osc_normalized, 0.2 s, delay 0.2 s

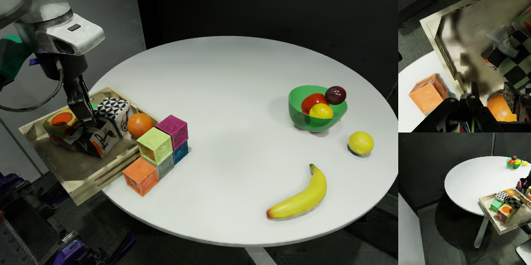R 384 41 152, 3 2 -100, 51 86 3, 37. Camera 202 -407 492, 57 45 -69, 60 -80 -3

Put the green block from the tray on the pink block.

[0.069, 0.131, -0.005, 0.000, -0.001, -0.151, -0.06]
